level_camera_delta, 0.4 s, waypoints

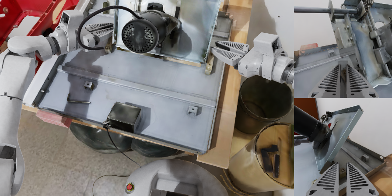R 182 637 492, -64 36 68, 73 1 69, 21. L -189 639 611, 62 45 65, 72 0 -69, 15. Camera 827, -8 90 44, 100 9 0

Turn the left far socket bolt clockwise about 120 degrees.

R500500500500500500501 L502504495500479500500
